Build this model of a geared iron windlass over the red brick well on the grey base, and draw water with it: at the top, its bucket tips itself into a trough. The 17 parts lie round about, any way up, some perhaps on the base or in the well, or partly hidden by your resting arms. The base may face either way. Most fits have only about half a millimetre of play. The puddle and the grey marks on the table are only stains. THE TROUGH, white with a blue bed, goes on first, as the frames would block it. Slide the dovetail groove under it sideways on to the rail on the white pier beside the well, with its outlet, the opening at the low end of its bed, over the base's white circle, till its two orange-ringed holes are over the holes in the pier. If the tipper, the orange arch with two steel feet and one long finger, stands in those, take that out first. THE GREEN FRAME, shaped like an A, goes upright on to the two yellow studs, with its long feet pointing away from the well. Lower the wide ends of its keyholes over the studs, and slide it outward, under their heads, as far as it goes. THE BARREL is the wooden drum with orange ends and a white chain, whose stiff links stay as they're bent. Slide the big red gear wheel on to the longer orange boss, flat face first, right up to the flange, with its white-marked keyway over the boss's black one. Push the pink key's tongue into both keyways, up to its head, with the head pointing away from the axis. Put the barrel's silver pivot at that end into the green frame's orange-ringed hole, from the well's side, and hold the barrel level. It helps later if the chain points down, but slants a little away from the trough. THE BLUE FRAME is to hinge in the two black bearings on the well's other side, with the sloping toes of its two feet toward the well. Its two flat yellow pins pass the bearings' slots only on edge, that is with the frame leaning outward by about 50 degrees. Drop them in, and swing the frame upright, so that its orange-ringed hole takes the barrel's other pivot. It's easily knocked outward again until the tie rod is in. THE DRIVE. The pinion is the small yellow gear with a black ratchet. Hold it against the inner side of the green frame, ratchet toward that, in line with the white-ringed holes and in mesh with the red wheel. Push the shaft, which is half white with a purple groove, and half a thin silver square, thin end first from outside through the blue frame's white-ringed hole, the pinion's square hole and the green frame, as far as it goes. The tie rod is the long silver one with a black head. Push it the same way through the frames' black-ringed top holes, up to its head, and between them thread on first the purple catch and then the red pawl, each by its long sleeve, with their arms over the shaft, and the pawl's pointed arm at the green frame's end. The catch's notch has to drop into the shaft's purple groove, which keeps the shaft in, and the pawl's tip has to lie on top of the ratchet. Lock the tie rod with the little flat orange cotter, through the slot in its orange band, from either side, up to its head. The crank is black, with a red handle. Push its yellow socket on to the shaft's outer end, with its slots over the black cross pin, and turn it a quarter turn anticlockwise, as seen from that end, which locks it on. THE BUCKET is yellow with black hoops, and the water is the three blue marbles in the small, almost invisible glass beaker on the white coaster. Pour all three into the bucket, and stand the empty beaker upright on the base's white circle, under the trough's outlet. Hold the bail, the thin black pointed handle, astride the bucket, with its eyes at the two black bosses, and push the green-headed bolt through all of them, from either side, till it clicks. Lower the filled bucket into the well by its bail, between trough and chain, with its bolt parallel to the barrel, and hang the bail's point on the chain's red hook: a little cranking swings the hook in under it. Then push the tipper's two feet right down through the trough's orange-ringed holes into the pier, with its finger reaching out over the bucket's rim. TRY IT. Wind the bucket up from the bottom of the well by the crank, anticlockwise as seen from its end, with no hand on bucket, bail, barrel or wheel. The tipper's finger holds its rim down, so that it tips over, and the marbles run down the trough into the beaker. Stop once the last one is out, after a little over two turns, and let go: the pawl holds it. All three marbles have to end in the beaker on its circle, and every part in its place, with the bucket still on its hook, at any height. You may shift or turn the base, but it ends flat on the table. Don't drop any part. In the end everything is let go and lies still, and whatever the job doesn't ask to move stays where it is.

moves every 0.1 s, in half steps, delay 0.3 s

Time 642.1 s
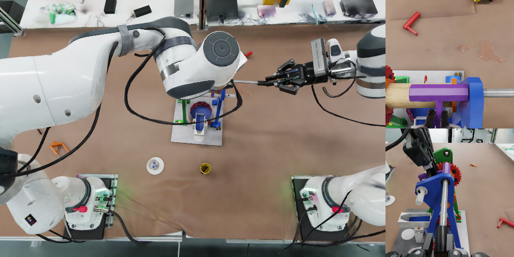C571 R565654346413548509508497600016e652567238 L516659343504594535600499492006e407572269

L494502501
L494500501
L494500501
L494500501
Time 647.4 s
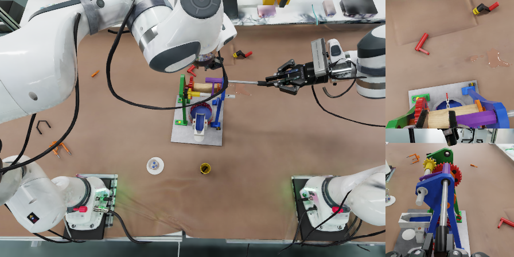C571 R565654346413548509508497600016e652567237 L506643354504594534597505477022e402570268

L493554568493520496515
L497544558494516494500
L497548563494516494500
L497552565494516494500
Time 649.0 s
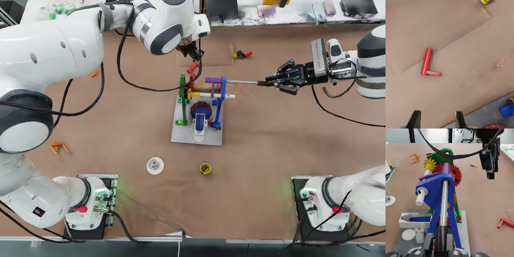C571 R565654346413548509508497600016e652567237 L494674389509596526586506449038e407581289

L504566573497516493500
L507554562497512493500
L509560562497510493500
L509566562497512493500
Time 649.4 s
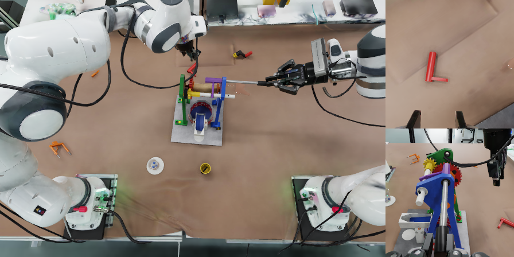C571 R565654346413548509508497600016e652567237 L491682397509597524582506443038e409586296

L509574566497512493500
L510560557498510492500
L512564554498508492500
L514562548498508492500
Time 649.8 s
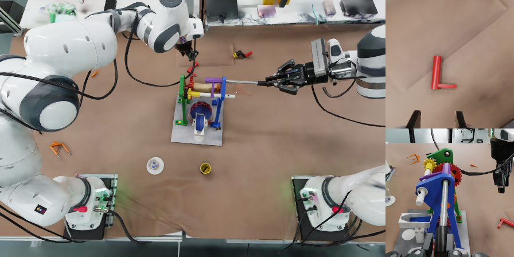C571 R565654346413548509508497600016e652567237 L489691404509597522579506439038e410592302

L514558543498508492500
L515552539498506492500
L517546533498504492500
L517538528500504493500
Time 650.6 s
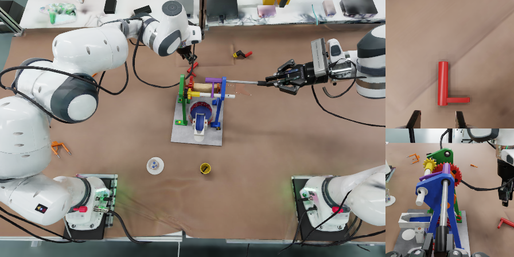C571 R565654346413548509508497600016e652567237 L489707413510598519576505435038e413605311

L514522519500502493500
L515522517502502494500
L515518517502502494500
L513512516502502494500
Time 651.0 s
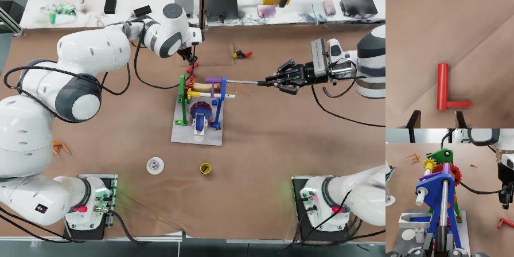C571 R565654346413548509508497600016e652567237 L489710413511597519576504435038e413607312

L512508515502502494500
L513504513502502494500
L513504513502502494500
L513504513502502494500
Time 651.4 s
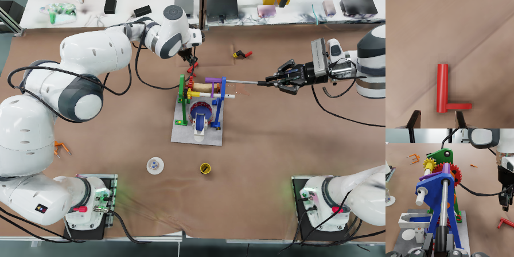C571 R565654346413548509508497600016e652567237 L490712414511598519576504435038e414608312

L511506512502502494500
L511506512502502494500
L511506512502502494500
L511506512502502494500
L511506512502502494500
L511506509
L507506507
L504502505
hold
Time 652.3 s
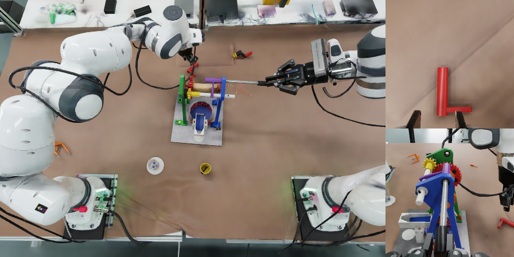C571 R565654346413548509508497600016e652567237 L491712415512597520576504435038e414609313

hold
L497496501
L496498499
L497498498
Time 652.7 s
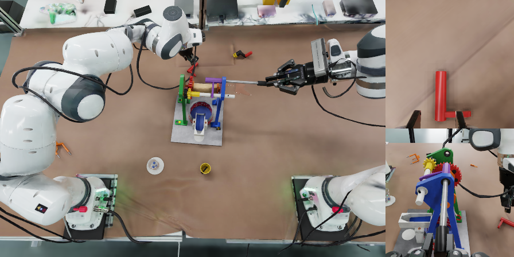C571 R565654346413548509508497600016e652567238 L492713416514597520576503435038e414610313

L497498498
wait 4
L500516500
L502534504
L504552508
L508564513
L510550514
L511542517
L511536517
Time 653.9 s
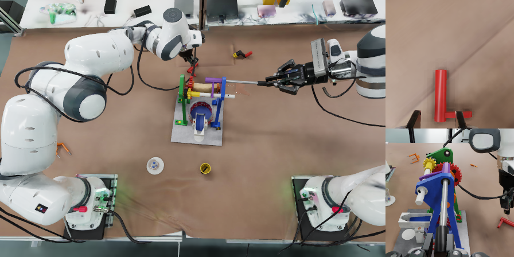C571 R565654346413548509508497600016e652567238 L491716415514597519576502435038e414611314

L512530515
L511528512
L511528512
L512526511
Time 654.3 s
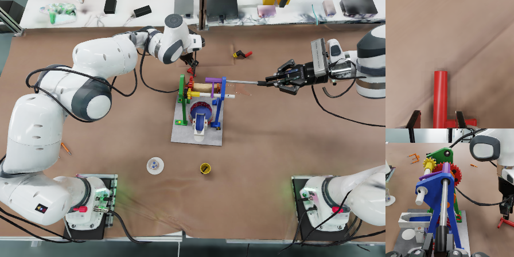C571 R565654346413548509508497600016e652567238 L492723417514597519576501435038e415617316

L511520509
L511518509
L508518510
L508518510
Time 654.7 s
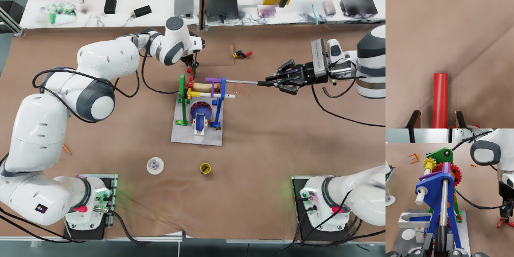C571 R565654346413548509508497600016e652567238 L492727418515597518576501435038e416621317

L508518510
L506514509
L507510507
L506506506
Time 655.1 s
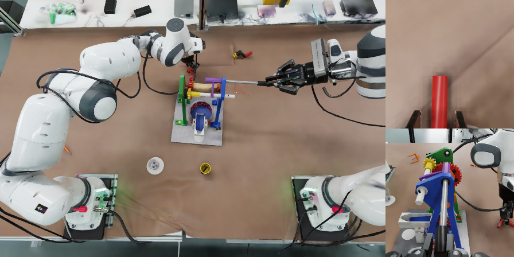C571 R565654346413548509508497600016e652567238 L493730418515597518576501435038e416623317

L506504506
L504502505
L504502505
L502504504
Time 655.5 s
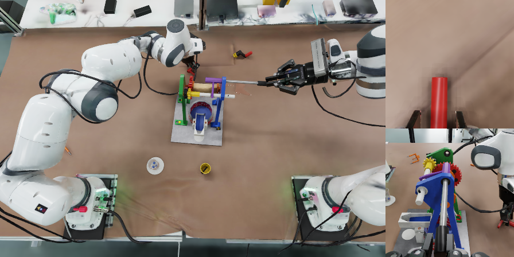C571 R565654346413548509508497600016e652567238 L493731418515597518576500435038e417624318

L502504504
L502504504
L502504504
L502504504
L502504504
L501502506
L499502504
L498500503
L498500503
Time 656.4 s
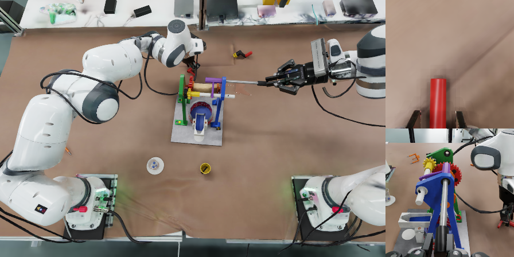C571 R565654346413548509508497600016e652567238 L494731419515597519576501434038e417625317

L496500502
L496500502
L496500502
L496500502
L496500502
L496500502
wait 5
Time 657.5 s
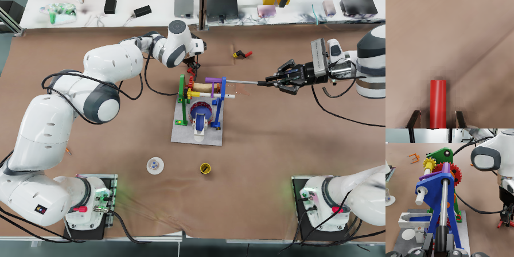C571 R565654346413548509508497600016e652567238 L494731419514597520575502434038e418625317

L500500500499500502462
L500500500499500502462
L500500500500500500463
L501500498499500502478
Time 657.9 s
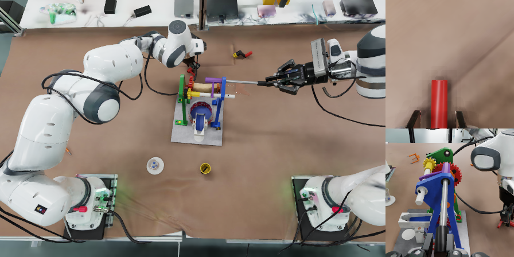C571 R565654346413548509508497600016e652567238 L494731419514597520575503434038e418625317

L501500498499500502483
L501500498499500502483
L501500498499500502483
hold
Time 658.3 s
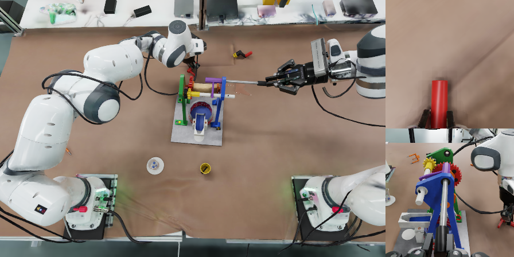C571 R565654346413548509508497600016e652567238 L494731419514597521575503434018e418625317

hold
hold
L499500497
hold
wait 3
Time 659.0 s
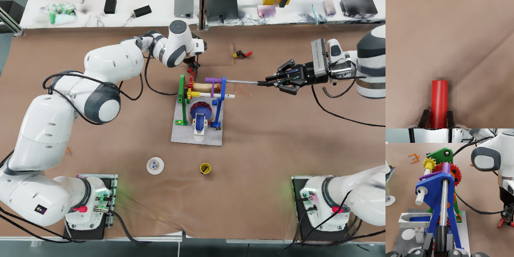C571 R565654346413548509508497600016e652567238 L494731419513597520575503434018e418626317

L498480499
L498460499
L498430496
L497404491
L498372474497506498490
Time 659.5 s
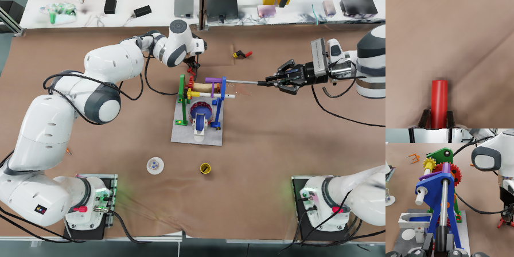C571 R565654346413548509508497600016e652567238 L494731420513597520575503434018e418625317

L497352457497510498490
L496344435492518497490
L492344418492524497490
L488350403489528498490
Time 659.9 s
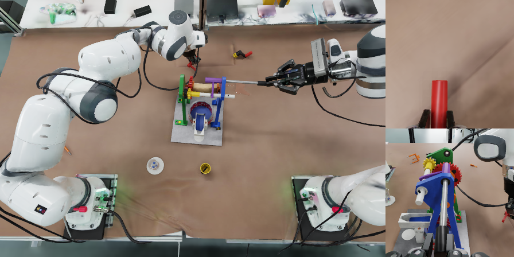C571 R565654346413548509508497600016e652567238 L495718421513597522575504434018e417620316

L486356395489532495490
L487362386487534494490
L489366380487536494490
L490372375487538494490
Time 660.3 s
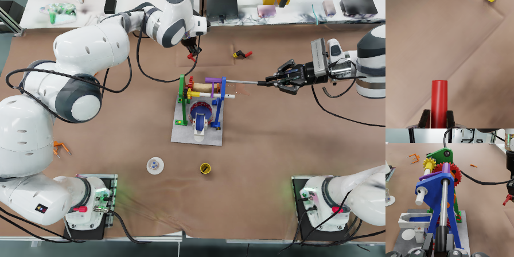C571 R565654346413548509508497600016e652567238 L496698416515597520570504429018e414607311

L493374370487540494490
L495378367487542491490
L495380364487542491490
L494386361488544492490
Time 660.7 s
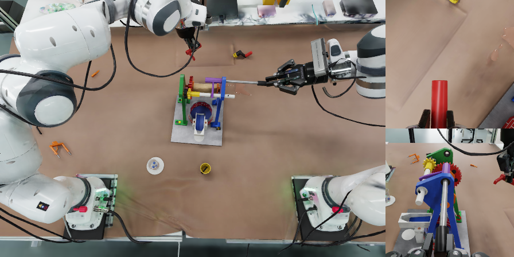C571 R565654346413548509508497600016e652567238 L496674402518597513557501418018e407592303

L494390359488546492490
L494396354488548492490
L496402351488550492490
L495424360489548491490
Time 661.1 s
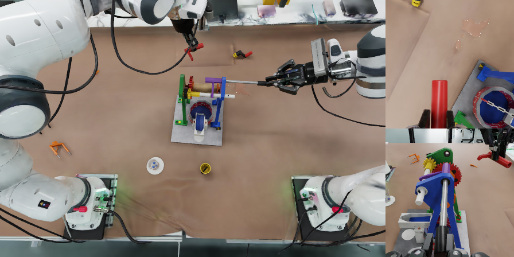C571 R565654346413548509508497600016e652567238 L497655386521598505540496409018e403582294

L496444370489544491490
L496460380489540491490
L496478408491530492490
L497504411493530493490
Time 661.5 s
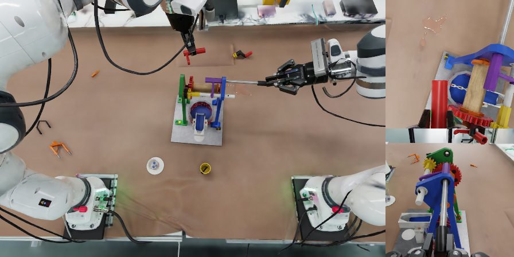C571 R565654346413548509508497600016e652567238 L497640367523597495519491402018e399575285

L497528407491532492490
L496532416491528492490
L495548432493520493490
L495554451497514493490
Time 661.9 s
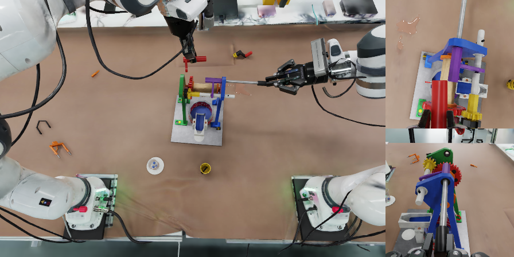C571 R565654346413548509508497600016e652567238 L498637356523597489505488401018e397572280

L496546466498510492490
L497542472499508490490
L498536477499506490490
L498524477499504490490
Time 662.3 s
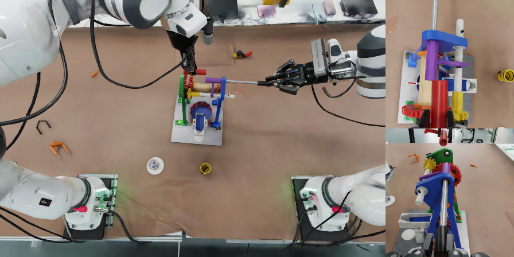C571 R565654346413548509508497600016e652567238 L497644349521596484496484401018e397571277

L499522480499504490490
L499520480499504490490
L499520480501504491490
L499514480499504490490
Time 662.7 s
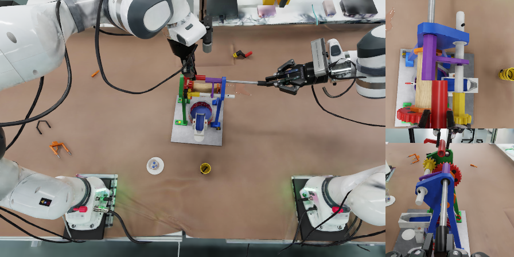C571 R565654346413548509508497600016e652567238 L497649348521596483495484401018e397571277

L501514481499504490490
L501514481499504490490
L501516481501504491490
L501516481498504492490
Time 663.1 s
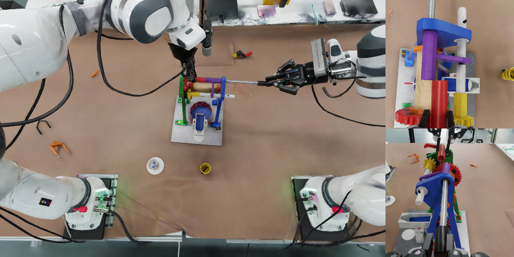C571 R565654346413548509508497600016e652567238 L497652348521596483495484401018e397571277

L501512481498504492490
L502506482498504492490
L504502483499504490490
L503502485499504490490
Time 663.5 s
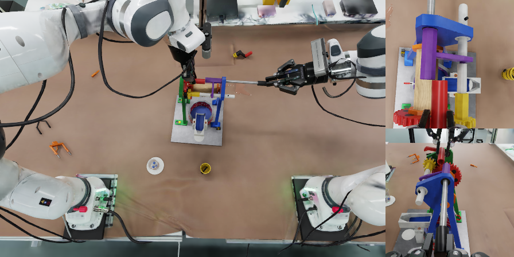C571 R565654346413548509508497600016e652567238 L497655347521596483495484401018e397571277

L504502483499504490490
L504502483499504490490
L504500483499504490490
L504500483499504490490
L502500482499504490490
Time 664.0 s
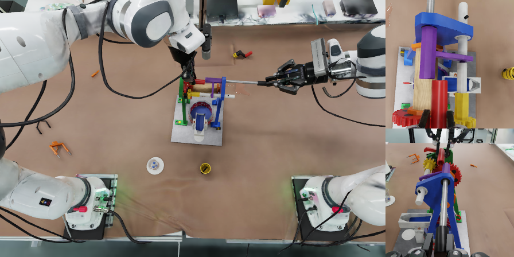C571 R565654346413548509508497600016e652567238 L497655347521596484495484401018e397571277

L502500482498504492490
L502500482498504492490
L502500482498504492490
L502500482498504492490
L502500482498504492490
L500500486500502493490
L498498489
L496498492
L496496495
L499496497
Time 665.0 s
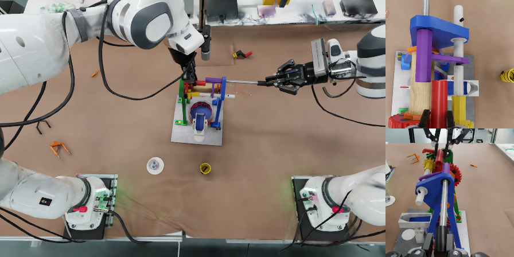C571 R565654346413548509508497600016e652567238 L498656346523596482493483402018e397571277

hold
hold
hold
hold
